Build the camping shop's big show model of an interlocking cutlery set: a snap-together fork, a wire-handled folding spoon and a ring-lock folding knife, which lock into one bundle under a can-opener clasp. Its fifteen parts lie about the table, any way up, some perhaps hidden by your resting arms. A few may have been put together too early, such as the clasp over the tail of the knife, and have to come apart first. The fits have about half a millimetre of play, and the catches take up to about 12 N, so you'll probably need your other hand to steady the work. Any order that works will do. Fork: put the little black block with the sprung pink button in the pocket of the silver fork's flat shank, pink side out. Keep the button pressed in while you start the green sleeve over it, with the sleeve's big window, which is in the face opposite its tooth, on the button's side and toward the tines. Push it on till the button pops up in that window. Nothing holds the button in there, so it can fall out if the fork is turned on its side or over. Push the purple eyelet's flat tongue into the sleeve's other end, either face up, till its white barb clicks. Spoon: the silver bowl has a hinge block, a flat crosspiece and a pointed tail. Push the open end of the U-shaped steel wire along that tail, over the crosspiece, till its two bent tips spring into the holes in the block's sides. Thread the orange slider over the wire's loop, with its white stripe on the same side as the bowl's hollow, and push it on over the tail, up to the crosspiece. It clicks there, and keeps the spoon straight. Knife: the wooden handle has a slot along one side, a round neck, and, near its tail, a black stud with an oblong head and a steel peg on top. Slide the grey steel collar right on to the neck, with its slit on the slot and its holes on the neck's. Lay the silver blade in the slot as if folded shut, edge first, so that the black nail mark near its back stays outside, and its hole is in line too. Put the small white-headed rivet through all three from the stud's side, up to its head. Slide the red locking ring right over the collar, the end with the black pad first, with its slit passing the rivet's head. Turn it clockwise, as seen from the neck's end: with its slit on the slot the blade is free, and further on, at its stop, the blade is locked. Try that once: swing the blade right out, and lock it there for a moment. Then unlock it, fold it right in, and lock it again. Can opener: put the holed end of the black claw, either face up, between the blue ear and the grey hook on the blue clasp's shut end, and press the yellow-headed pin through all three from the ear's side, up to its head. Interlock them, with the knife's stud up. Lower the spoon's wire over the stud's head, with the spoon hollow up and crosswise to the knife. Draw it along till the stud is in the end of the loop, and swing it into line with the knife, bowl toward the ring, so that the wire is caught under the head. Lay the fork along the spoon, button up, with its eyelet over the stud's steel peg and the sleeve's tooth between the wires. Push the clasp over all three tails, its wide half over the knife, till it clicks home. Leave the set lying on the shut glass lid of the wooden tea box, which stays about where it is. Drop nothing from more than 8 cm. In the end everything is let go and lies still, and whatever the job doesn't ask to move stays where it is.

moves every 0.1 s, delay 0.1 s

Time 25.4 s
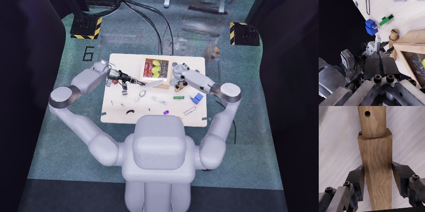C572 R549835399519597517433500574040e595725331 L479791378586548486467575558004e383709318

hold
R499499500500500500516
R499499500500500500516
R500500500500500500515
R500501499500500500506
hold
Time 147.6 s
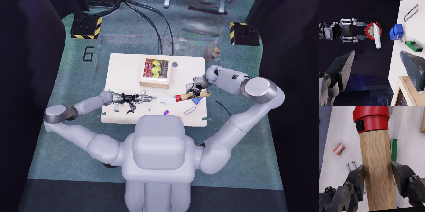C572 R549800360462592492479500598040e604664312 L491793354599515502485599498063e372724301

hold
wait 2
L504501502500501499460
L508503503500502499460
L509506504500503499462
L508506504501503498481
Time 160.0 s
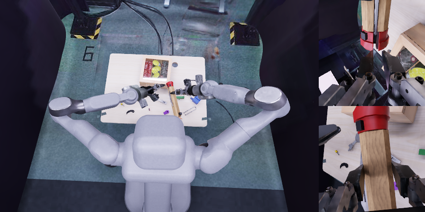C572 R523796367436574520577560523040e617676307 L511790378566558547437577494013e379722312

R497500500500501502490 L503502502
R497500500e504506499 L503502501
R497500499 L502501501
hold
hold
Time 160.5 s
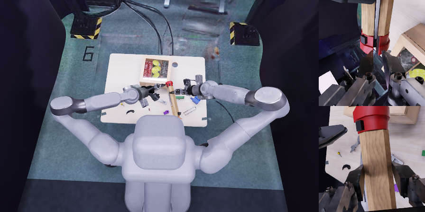C572 R522796367435573521576561522040e618677307 L512790379566558547437577494013e380722313

hold
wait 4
L501500499500500500540
L500501499500500500540
L500501499500500500540
L500500500500500500526
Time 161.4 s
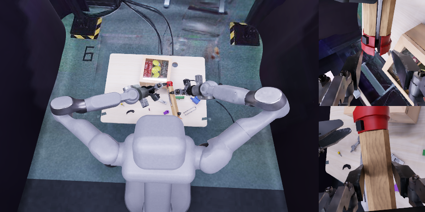C572 R522796367435573521576561522040e618677307 L512790379567558547437577494047e380722313

L500500500500500500514
L500500500500500500506
hold
hold
hold
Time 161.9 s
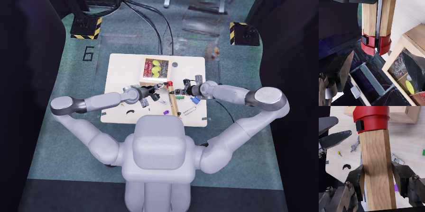C572 R522796367435573521576561522040e618677307 L512790379567558547437577494066e380723313

hold
L503503502501501499500
L506505504502501498500
L506509504501501498500
L506510504501501498500
L507510506
L507510506
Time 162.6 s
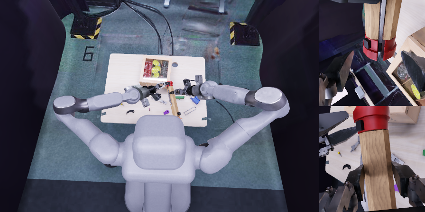C572 R522796367435573521576561522040e618677307 L516793381570554547440580497066e382725315

L507508506
L504506505
L504505504
L503505504
L504505503
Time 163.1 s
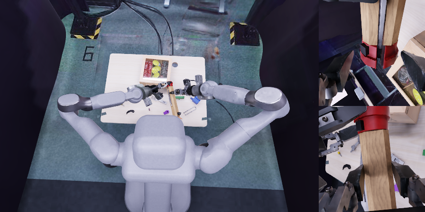C572 R522796367435573521576561522040e618677307 L520795383570554547440580497066e385727318

L503505503
L503503502
L502503502
L502503502
L501503502
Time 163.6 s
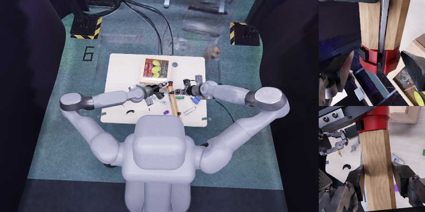C572 R522796367435573521576561522040e618677307 L521797384570554547440580497066e387728319

hold
hold
hold
hold
L500500500500500500460
L500500500500500500460
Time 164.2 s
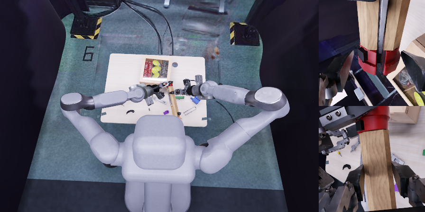C572 R522796367435573521576561522040e618677307 L521797385570554548440580497062e387728320

L500500500500500500460
L500500499500500500460
L500500499500500500460
L500500500500500500460
hold
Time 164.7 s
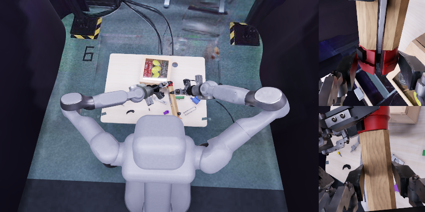C572 R522796367435573521576561522040e618678307 L521797385569554548440580497051e387729319

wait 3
R500500500499499505490 L500499499501500496490
R500500500498499509490 L500499499502501492490
R500501500496499513490 L500500499503502487490
R501501500495498515490 L500500499503502485490
R501502500495498516490 L500501499503502485490
R501502501496499516490 L500501500504502484490
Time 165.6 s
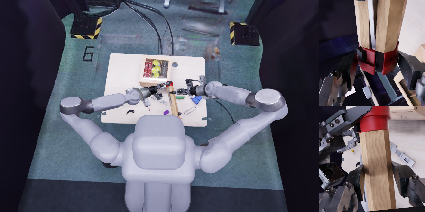C572 R522796367421559516562576521040e621685307 L521796385580537548457590503051e385733315

R500502501496499515490e505528504 L500501500503501486490
R500503500496499513490e502527505 L500502500502501488490
R500501502497500510490 L500500501502501490490e503517494
R501502501498500507490 L500501501502501493490e503514495
R500501501499499503490 L500501501501500497490
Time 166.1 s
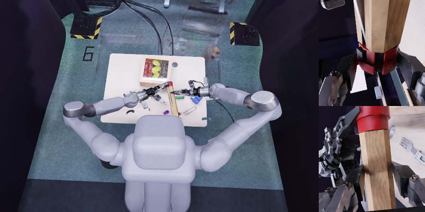C572 R522796367409541511542589518040e622696309 L521796384587516547478597508051e385741312

hold
R500498502 L500498501
R500498502 L500498501
R500498502 L500498501
R500499502 L500498501
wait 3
L500499500500500500514
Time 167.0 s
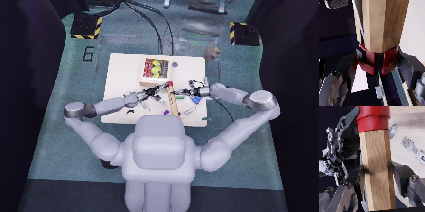C572 R522797367409540510541589518040e622697310 L521796385587514547480598508051e386743311

L500499500500500500514
L500499499500500500513
L499500500500500500505
hold
hold
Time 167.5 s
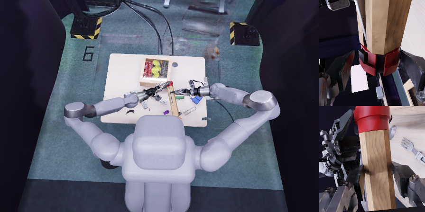C572 R523797368409540511541589518040e621696311 L522796384587514547480598508063e386743311

hold
R505501511501500495490 L497501500
R510504522503500490490 L496500499
R515504534504500487490 L497500498
R516505536504499486490 L498500497
R514504532504499488490 L498500497
R514504531504499488490 L497500497
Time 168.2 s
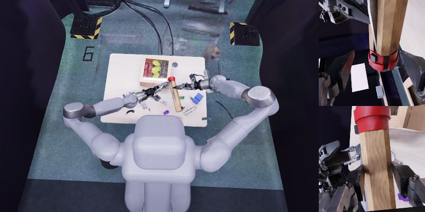C572 R528799380418556512557579522040e617692314 L520795384587514547480598508063e385742310

R517507533504499486490 L498500497
R515506532504500487490 L498501497
R515506532504500487490 L498501497
R517507533503499486490 L497501496
R516506532503499487490e474488516 L497501496
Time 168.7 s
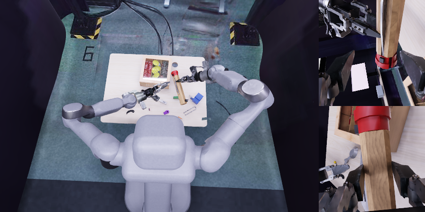C572 R535803394433573513573563526040e608687321 L518795384587514547480598509063e384741309

R516506533504500487490e472489516 L497502495
R518509534504499485490 L496502495
R517508531504499487490 L496502495
R516509532504500487490 L497502495
R518512532503500485490e468500516 L497501495
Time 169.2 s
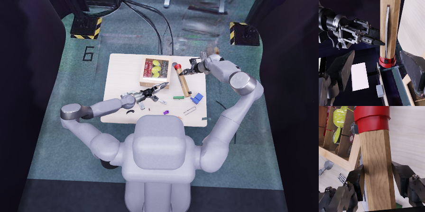C572 R541806407448584516584547529040e597685328 L517795383587514547480598509063e382741308

R515510530504499487490e467500515 L497501495
R516511531504499487490 L496502496
R521515532504500485490 L497502495
R518513530504500486490 L497502496
R515515528503499487490 L497502495
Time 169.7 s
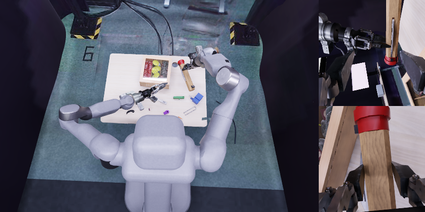C572 R549813422470593520592523532040e582689336 L515794382587514547480598509063e381740307

R517520529503499485490 L497502496
R516519526504499486490 L497502496
R510521517503499490490 L498502496
R508522510502500493490 L498502496
R508522506502500494490 L499502496
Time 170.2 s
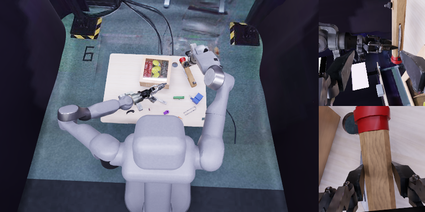C572 R553824431486596522594506534040e572697340 L513794381587514547480598509063e380739306

R507517506502500495490 L499502497
R506512506501500496490 L499502497
R506506505501500497490 L500502497
R506505504 L500502497
R506505504 L500502497
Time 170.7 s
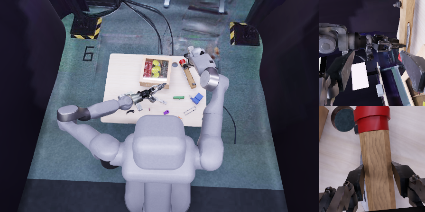C572 R553830432490597523594502534040e570703342 L513794381587514547480598509063e379739305

R506506504 L499502497
R506505504 L499502497
R506504504 L499502497
R505503504 L500502497
R505502504 L500503497
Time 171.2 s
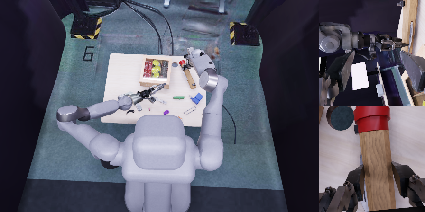C572 R553833432490597523594502534040e569706342 L512794380587514547480598509063e379739305

R504502504 L500503498
R505501504 L500503498
R505500503 L500502498
R505500502 L500502498
R505500502 L500502498
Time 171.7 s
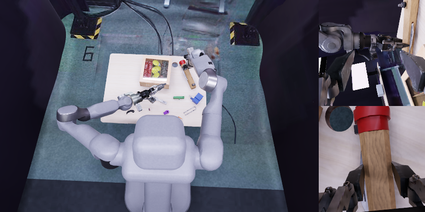C572 R553834433490597523594502534040e569707342 L512794380587514547480598509063e379739305

R505500502 L500502498
R505500502 L500502498
R505500502 L500502499
R505500502
R504500501
R503500501
R502500500
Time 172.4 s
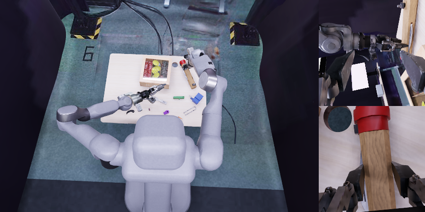C572 R554834433491597524594501534040e569707342 L512794380587514547480598508063e379739305

R502500500
R502500500
R502500500
R502500500
R502500500
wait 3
R501500500500500500514 L500500500500500500461
R501500500500500500514 L500500500500500500461
R501500500500500500512 L500500500500500500470
R499500500500500500505 L500500500500500500489
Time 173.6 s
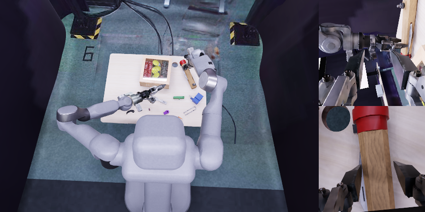C572 R555834433491597524594500534050e569707342 L512794380587514547480598508032e379739305

hold
hold
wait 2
R500487497 L494502499500502504500
R501475493 L489504497501504507500
R505468487499491499500 L485502499502504509500
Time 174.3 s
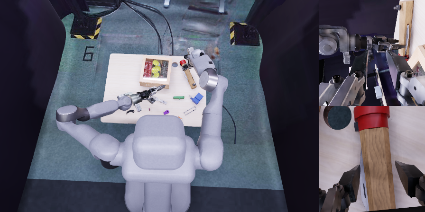C572 R555831432492597523594500534052e570704342 L511796379588517545476597509026e378737305

R505470479498484499500 L485504497502504510500
R504483484499490499500 L491500498502503506500
R505489480499490499500 L491501498501503505500
R505490469498484498500 L489503497501504508500
R505491477498489499500 L490501500502502506500
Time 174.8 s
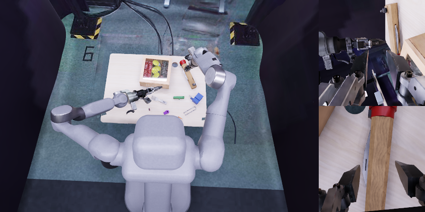C572 R556821422489597520584498554052e573689339 L505798378587528540464592513026e375732303

R505493477498489500500 L492500499502503505500
R505494469498484499500 L489504496501504508500
R505496475498490499500 L490501500501502506500
R503496475498490500500e515488492 L491500499502503505500
R504497468498484500500e519487490 L489504496502504508500
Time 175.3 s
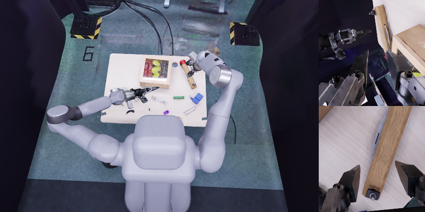C572 R559818410488598514570498572052e576680335 L501800377586537536455587517026e373727301

R501497475498490501500 L490502500501502506500
R501498475498489501500 L492500499501503506500
R504498469498484500500 L488504497501504508500
R505500475498490500500 L490501499501502505500e497499494
R503500474498489500500e516494492 L491502499501503506500e497499494
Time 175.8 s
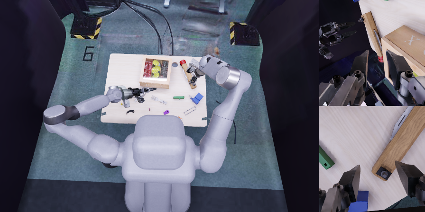C572 R560817396485599508550500586052e581674331 L495802376582547532445581522026e372724300

R504501468499484501500e520493489 L489503498502504508500
R499500475499490502500 L492499501502502505500
R501501474498490501500 L492499500502502505500
R503502468498484501500 L489503498502504508500
R504502474498489501500 L491501500501503506500
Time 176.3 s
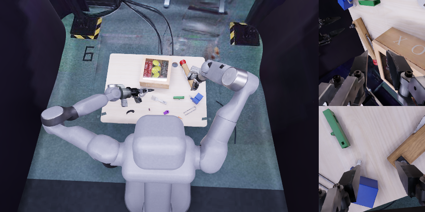C572 R561817383483599504529501596052e586671328 L491804375578556529437573527026e371723298

R504503474498489501500e511497493 L491502499501503506500
R503504469499484502500 L488504498502504508500
R500504474499490502500 L491502499501502505500
R502505475499490501500 L491502499501502505500
R503506469499484502500 L488505497501504508500
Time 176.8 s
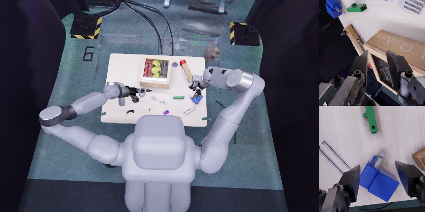C572 R563819370481598498507503600052e590669325 L486806374573564526431565532026e370721298

R503506475498490502500 L491502499501503506500
R502508476499490502500 L492502499502503506500
R502511471500484502500 L488505497502504508500
R502509474498490501500e510504497 L492503498501502505500
R501512476498490502500e511508499 L491503499501502506500
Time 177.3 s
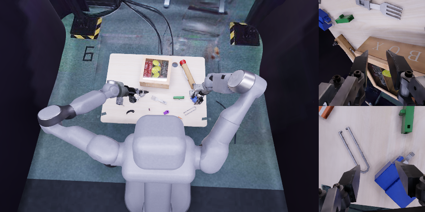C572 R564823356480598492481504598052e592669324 L480809373565572524426555538026e370719298

R498518473499485504500 L488506498501504509500
R498515477499490503500 L492502500501503506500
R500506489504475503500 L494502499501503505500
R500501499509454505500 L489506497502504508500
R499500499510448506500e505503498 L488507497502505510500e502488507
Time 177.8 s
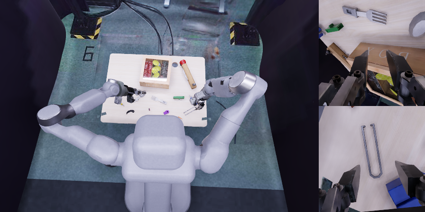C572 R564828349478597489446498584052e594672324 L476812372558579522422545543026e370717299

R500500500511449507500e515505495 L488507497501505510500e503487509
R497500499511449508500 L488507498502505510500
R497500498511448507500 L488508499502505509500
R496500498510447508500 L489509497501505509500
R497500498510446508500 L488509499502505510500e505488511
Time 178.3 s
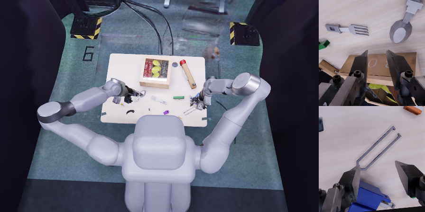C572 R566828350480597489402480501052e598673323 L469817371545587521419530551026e372714302

R498500499511444508500 L489509499502505510500e507485513
R498500500512443508500 L489510498502505510500
R498500499512442508500 L489511499501505510500
R500500497512443507500 L491511499501505510500
R501500498511447506500e493497502 L492512501502504510500e513486520
